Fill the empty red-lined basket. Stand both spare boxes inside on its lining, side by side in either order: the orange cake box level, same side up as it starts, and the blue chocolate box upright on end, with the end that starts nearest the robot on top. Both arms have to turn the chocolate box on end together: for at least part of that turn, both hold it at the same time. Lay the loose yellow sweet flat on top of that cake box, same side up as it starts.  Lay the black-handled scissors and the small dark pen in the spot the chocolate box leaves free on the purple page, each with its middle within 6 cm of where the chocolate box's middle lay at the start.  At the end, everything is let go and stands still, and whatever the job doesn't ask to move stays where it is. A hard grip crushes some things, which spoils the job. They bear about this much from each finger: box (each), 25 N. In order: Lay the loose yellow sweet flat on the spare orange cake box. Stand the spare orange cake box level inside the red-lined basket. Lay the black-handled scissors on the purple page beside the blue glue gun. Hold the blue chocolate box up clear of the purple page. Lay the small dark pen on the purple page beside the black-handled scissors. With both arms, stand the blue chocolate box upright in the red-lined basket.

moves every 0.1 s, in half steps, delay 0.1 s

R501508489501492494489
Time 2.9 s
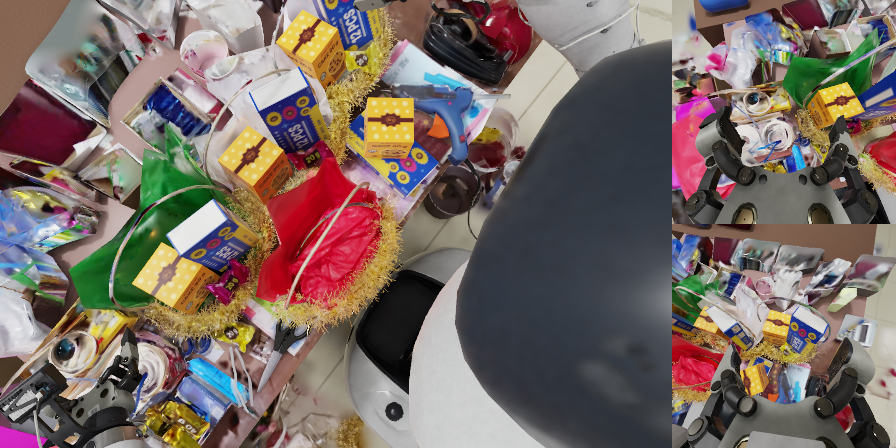C581 R512661372424560527533500594121e614671324 L409686233449559562577499564121e513682178

R504518479498482488489
R508530468499472480493e542454536
R510536461501466476500e551436547
R516546456503460469500 Le497496477
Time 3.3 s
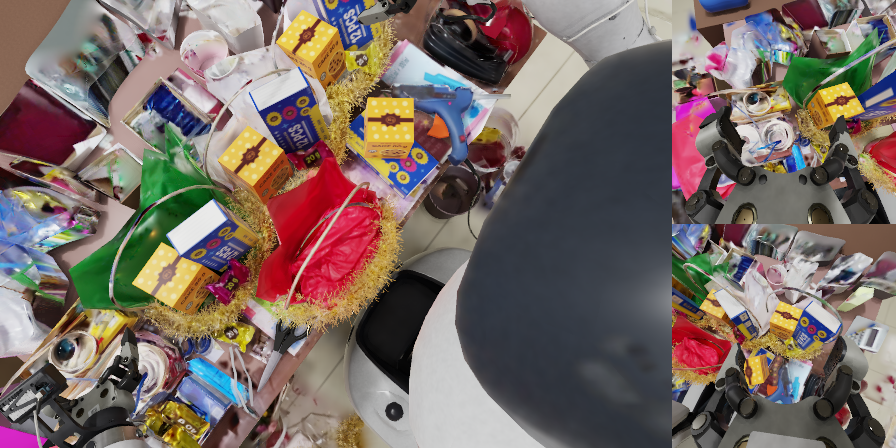C581 R512666364428568512514498599111e618666328 L409686233449559562577499564121e513682178

R514550450500456469500 Le496496473
R513548449500454469500e516424554 L502504499
R513546449500454469500e509414559
R520546458505456465500
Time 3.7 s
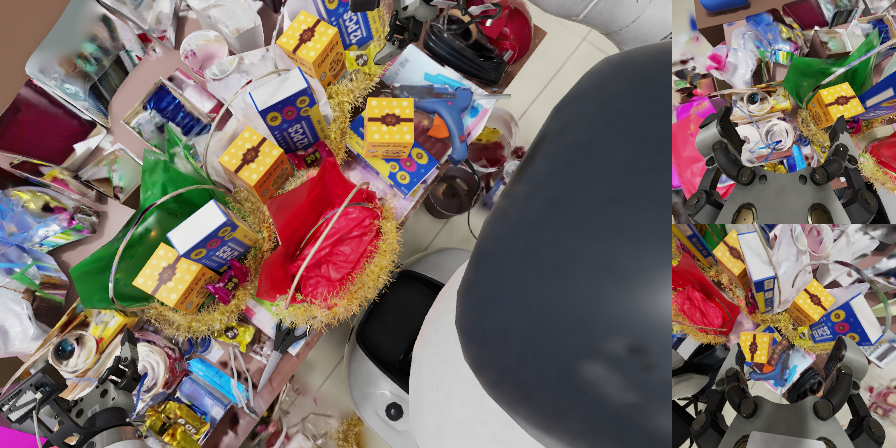C581 R515677352445583489479499598111e620654337 L409686233449559562577499564121e512682175

R517542461506456469500
R511532466510456474500e464466535 Le497496477
R510528471511456476500e470446540 Le497496477
R516522485517456476500
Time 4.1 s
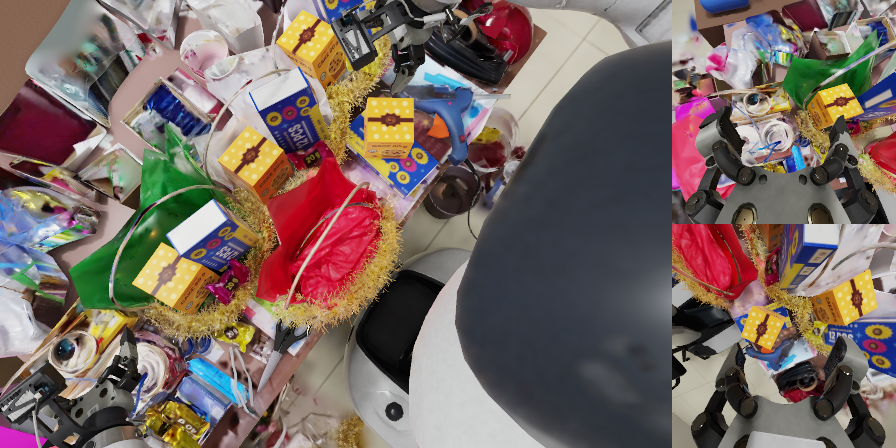C581 R518685343469593479448502585111e615645345 L409686233449559562577499564121e512682173

R517518496521458481500
R517514499523458484500 L509504495493508498460
R518512501525458483500 L517508492485514497460
R518510503525458483500 L525514483473524496460
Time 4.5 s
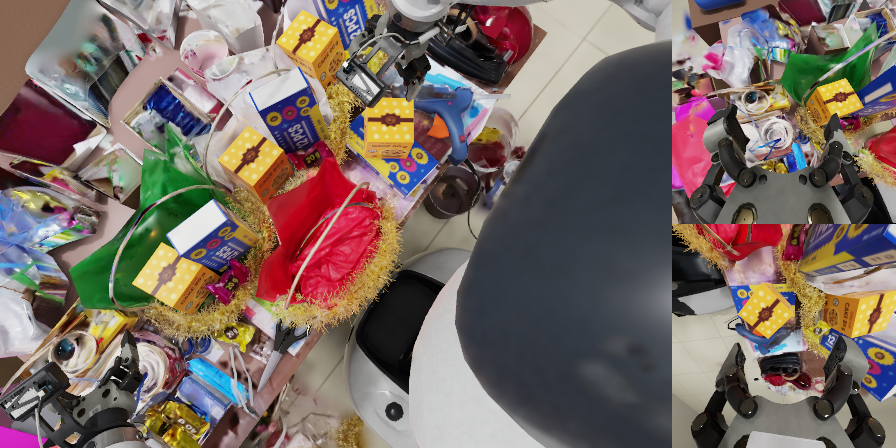C581 R522690341488598487424499565111e610635351 L411687232453563562580501560089e509680169

R517508505526456484500 L532516482468532495476e448464416
R517508505527456486500 L532518476462536495489e436450402
R516510500524456486500 L542528469455540492500
R514510499523460487500 L543528470458540493500
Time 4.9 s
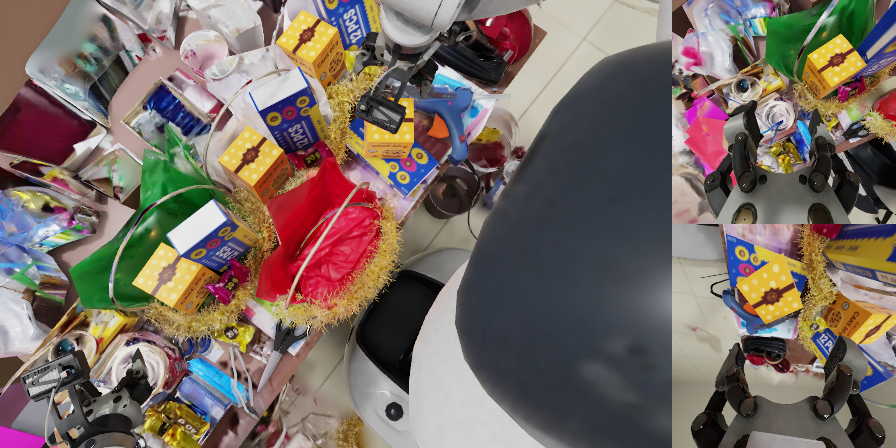C581 R526693341500600501409499541111e605626354 L418691229470578554592508539066e500673157

R513508500521462488500 L538522474459542494500e432428432
R512506498517466489500 L538524480460544499500e431416430
R509506498515472490500 L536528478460546504500
R507504502514474491500 L538530490468550508500
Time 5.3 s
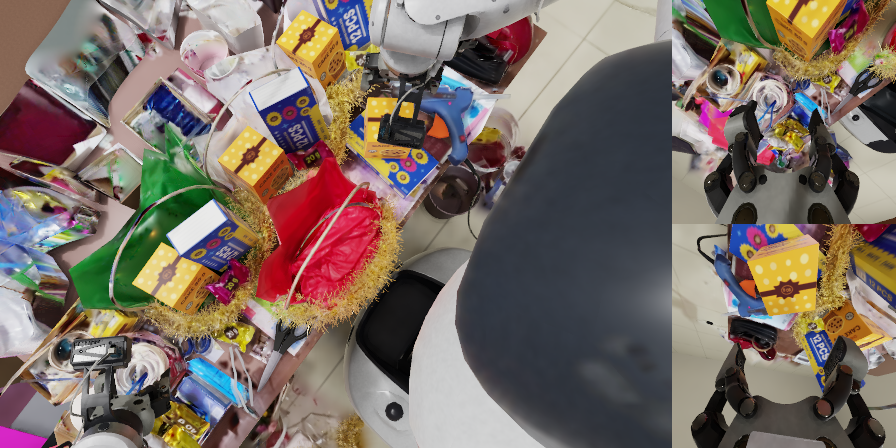C581 R530696341507598516401504515111e599616355 L428698224488594533599513500066e487660145

R507502502512474493500e465414498 L533526496472550513500e463446476
R508500507513472494500 L530526502476550514500e467448478
R507502502512468493500 L528526500478554518500
R509508498509462492500e458420483 L532528505480552516500
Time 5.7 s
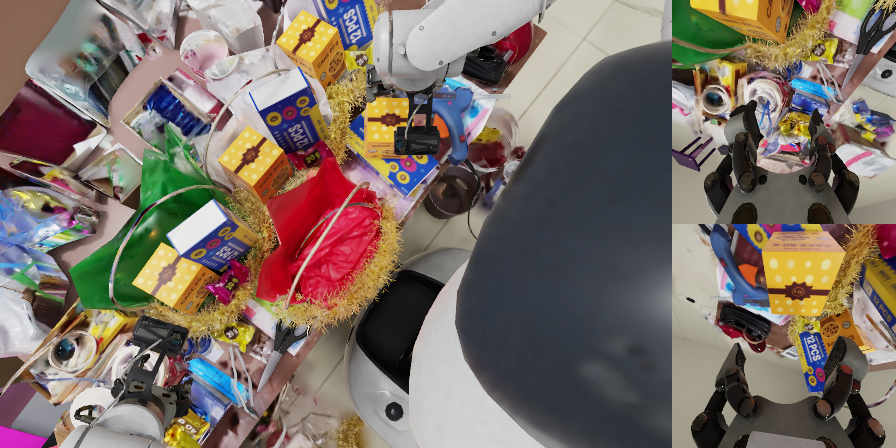C581 R531697341507597524400508498111e594604355 L433703224488597522592520465066e481651142

R507508499509458492500 L533526506480552516500e464444488
R507508499505458493500 L531526506483550517500e445410483
R505510493499456496500 L525524496478548518500
R507510492497456497500 L524522498481544515500
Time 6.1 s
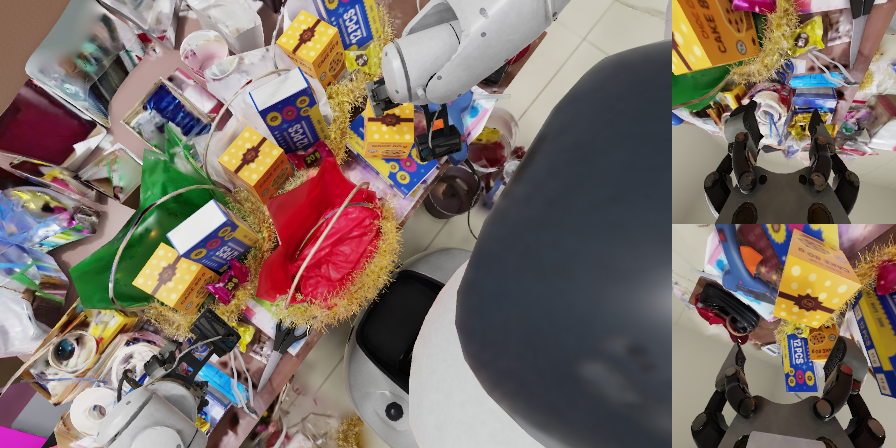C581 R532700340501596528408512464111e588591351 L440709226481597513566522428066e474641141

R507512492495458497500 L523518502484540513500
R505512491495458497500e494468487 L520520499484538513500
R505514491493458498500e478450476 L520520502486538511500
R505512493495452497500 L520522502485538510500
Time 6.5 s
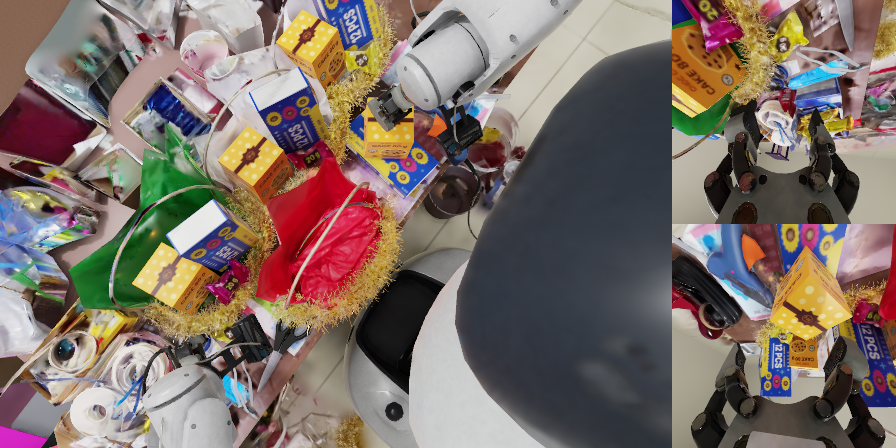C581 R532703337493597523424510435111e587586349 L445714228475596509540519410066e466631144

R506512495495450497500 L518524503485538510500
R507514492493448495500 L520534509487542506500
R507516492493448495500e468468477 L523542515485546504500
R505514493495448497500e467474478 L516554520486548501500
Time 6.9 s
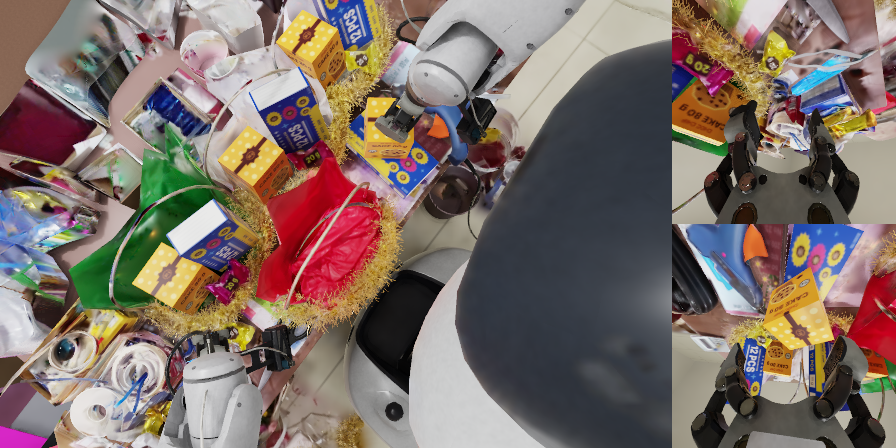C581 R533706335488598513455506411111e583579345 L450721230472596508508510401066e459625153

R506514495493448495500 L517566527486552496500
R503514495493454495500 L512566524487546493500
R503512497496460498500 L509562524487540490500e469480589
R505510496496472498500 L505548519489528493500e476474581
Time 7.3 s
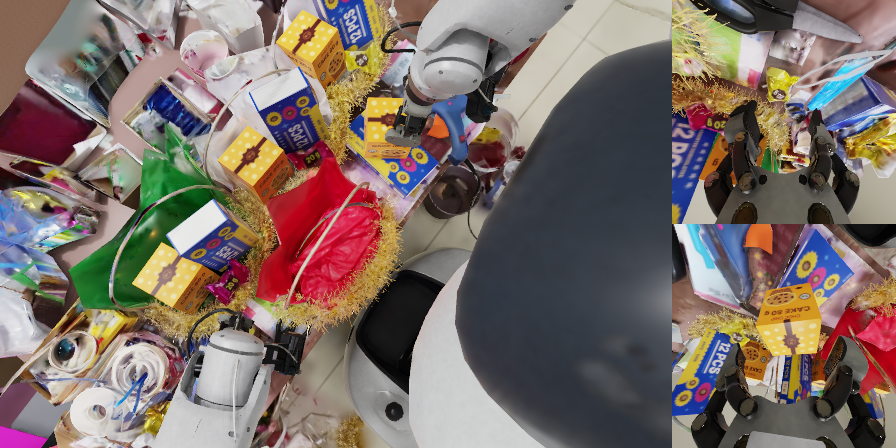C581 R533709333486599504489502401111e578576342 L455734237481598508474503404066e453624167

R504508499497482497500 L496532511492522499500
R502506499499490498500 L500516503496510498500
L499506496
L501502494
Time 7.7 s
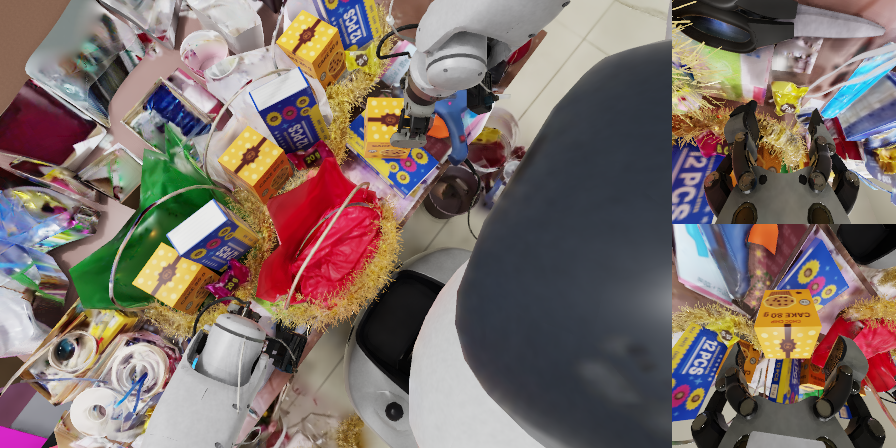C581 R534710333487599501497501400111e576576342 L454738238481598506465499406066e451622176

L502502496
L502502496
L502502496
L502502496
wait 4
R500506497 L497504497502506499500
R501512494500498500500 L495506494502510499500
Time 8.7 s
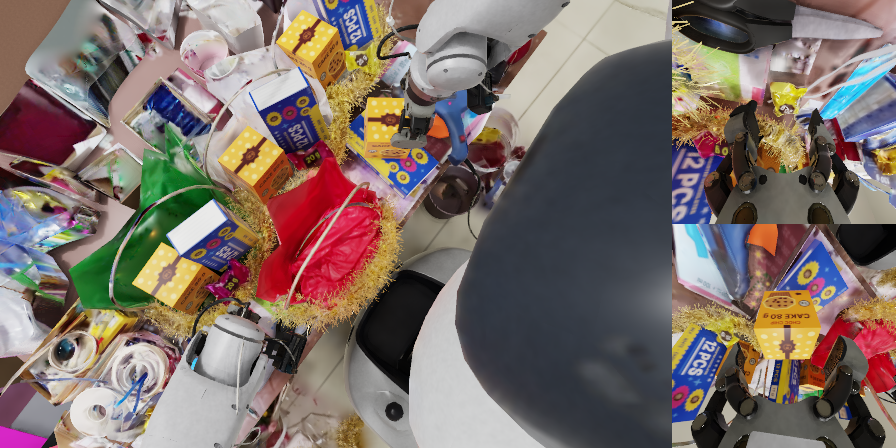C581 R534710332487599501498501400111e576576342 L455739238483598507463500407066e450621177

R502516496 L490510490498510501500
R502518499 L492512493500508503500e496484521
R500518500 L496514498e496488527
R500518500 L494514499
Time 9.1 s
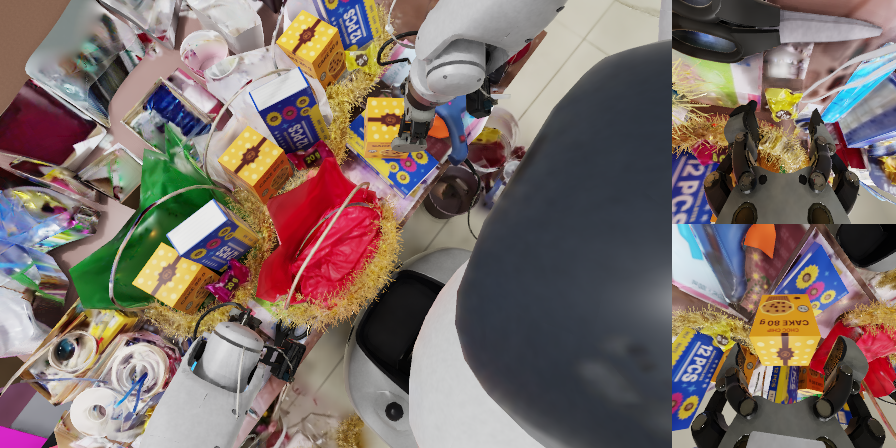C581 R534714332487599501499501400111e574579343 L454741236483598508459500409066e450620178

R500516500 L496516501
R500516500 L500516500
R498510501 L502512499
R498510501 L500508500e498494520
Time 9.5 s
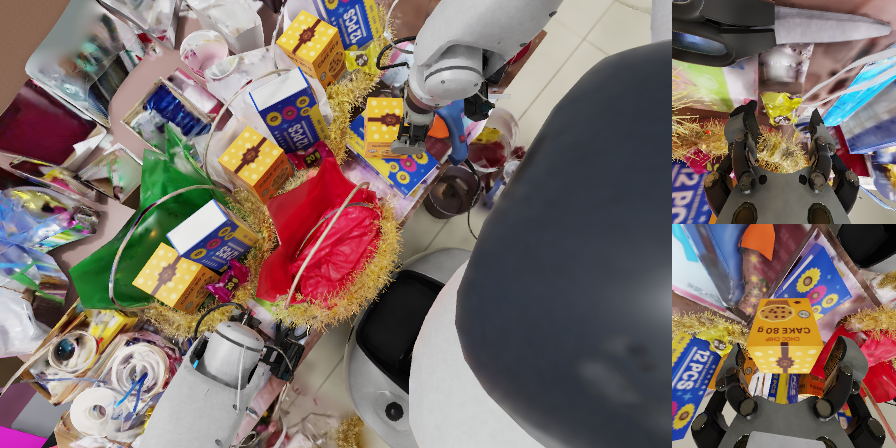C581 R534716332487599501499500400111e572581344 L453744236483598508459500409066e450620180

R497510500 L500508500e498492523
R500512500 L496504501
R500506500 L497506503
L498506504
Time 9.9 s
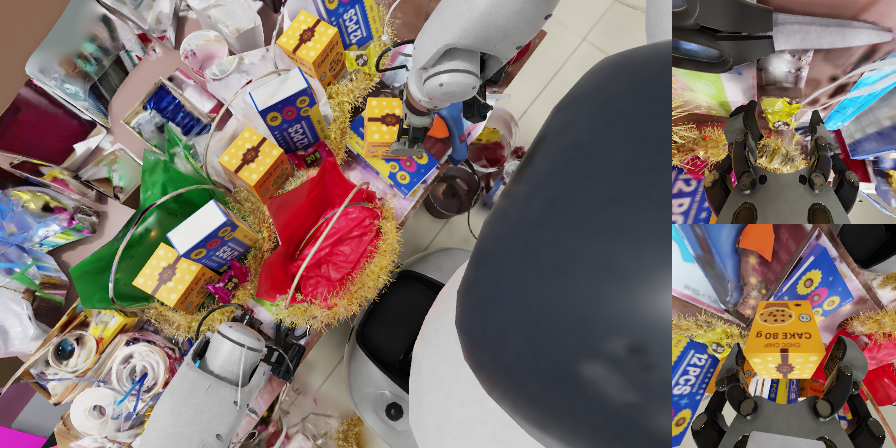C581 R534719332488599501499500400111e571583344 L453745236482598508459500409066e450620183

R498500501501500502494 L501504502500500500494
R498500501501500502494 L501502502500500500494
R500500500500500500487 L501502502500502500487
R500500500500500500487 L501502502500502500487
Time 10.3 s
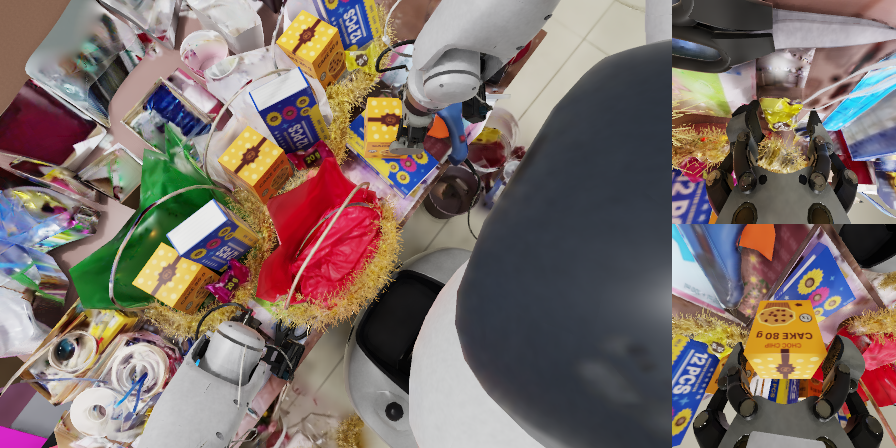C581 R534719332487599501499501400102e571583344 L453746236482598508458500409057e450620183

R500500500500500500487 L500500500500500500487
R500500500500500500487 L500500500500500500487
R500500500500500500489 L500500500500500500487
R500500500500500500491 L500500500500500500487
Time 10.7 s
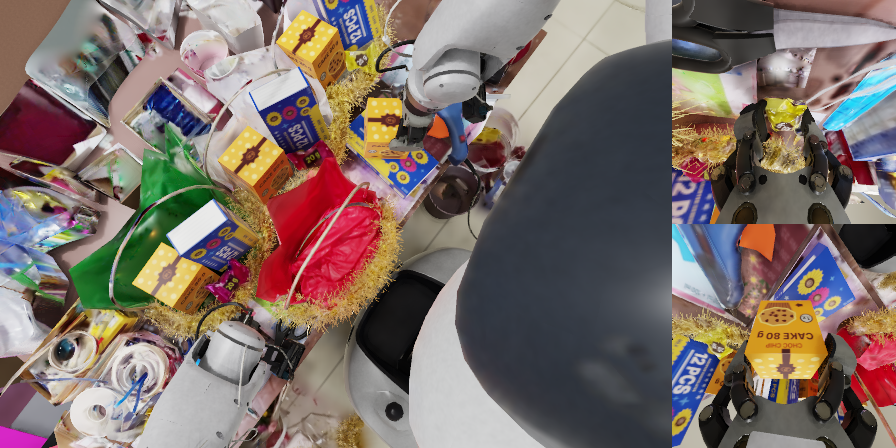C581 R534719332487599501499501400090e571583344 L453746236483598508458500409042e450620183

R500500500500500500492 L500500500500500500487
R500500500500500500494 L500500500500500500494
R500500500500500500494 L500500500500500500494
R500500500500500500504 L500500500500500500494
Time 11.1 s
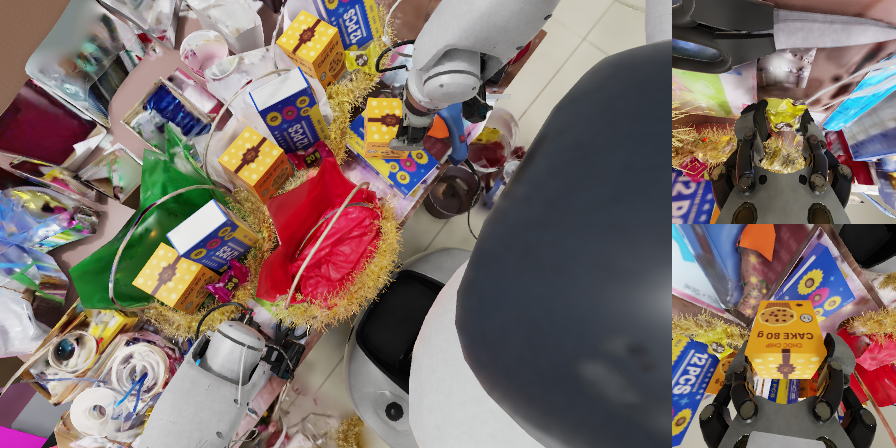C581 R534719332487599501499501400089e571582344 L453746236483598508458500409042e450620183

L500500500500500500504
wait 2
R507478492500504497500 L500476497
R516456485499508496500 L499454493499498498500
R534452462496522488500 L511428478495486494500
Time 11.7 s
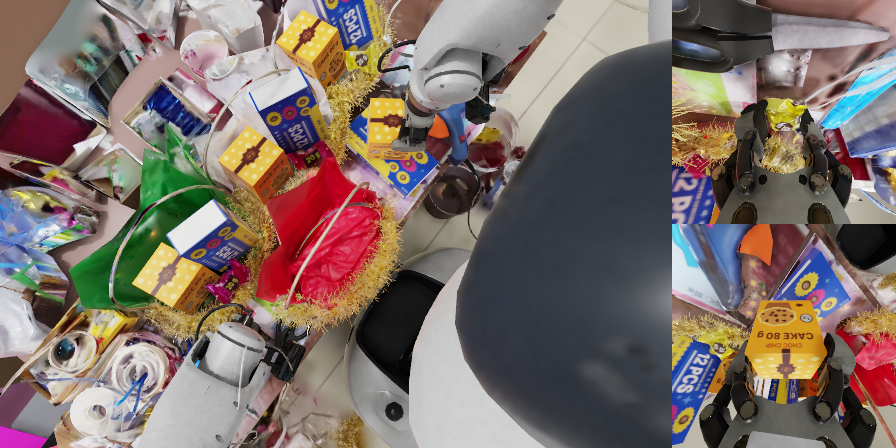C581 R536715330489599501496500400089e573580343 L454742235483598507459499409042e450617180

R553456447494538479500 L524414463490472490500
R559458427490544475500 L546404465492468483500e507440448
R558458419490546475500 L560398472495466478500e511438447
R536458404486544476500 L569400480498472476500
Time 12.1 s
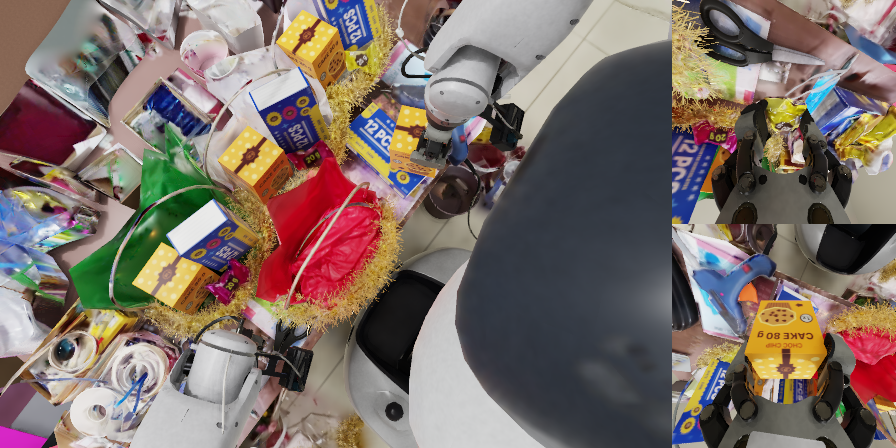C581 R548707319506600497468499405089e577576342 L461726227493600497478495403042e451609172

R514458393481542474500 L577404494504478473500
R478466390480536475500 L572414501505482475500
R456472389478530479500 L562424504504484479500e517456471
R437480397484520487500 L544444500501488486500e513458487
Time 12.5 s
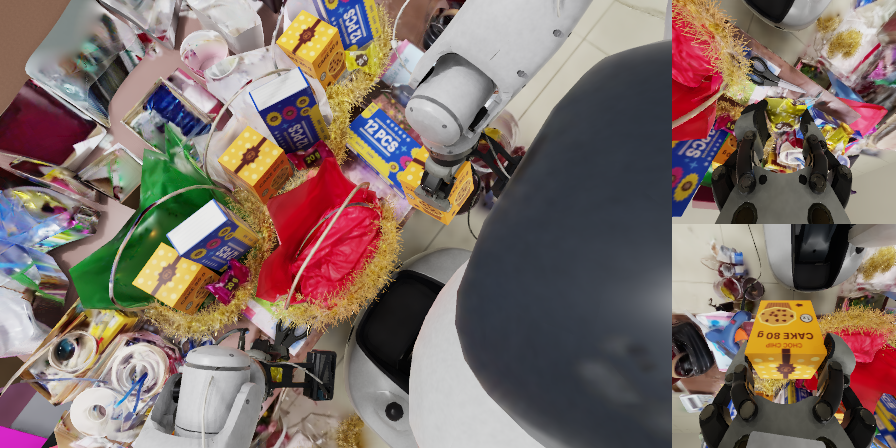C581 R547698293523594476437496422089e572578341 L479706225516599498496498400042e455601160

R430486400490516490500e406512466 L528460500504492492500
R419496406502508499500e392500443 L513480500
R411506418513500507500 L503494500e501472514
R406514425524492517500 Le499464527
